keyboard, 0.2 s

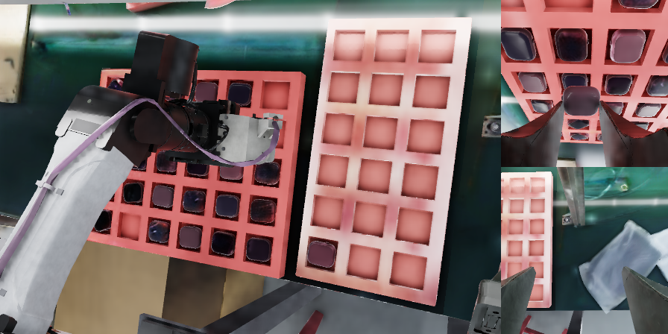R 76 417 -60, 12 57 81, 99 2 -15, 87. L -353 632 93, 1 100 4, -12 4 -99, 35. Camera 723, -40 92 6, 92 40 0

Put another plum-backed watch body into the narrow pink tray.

L> d15 f1 s9 x11
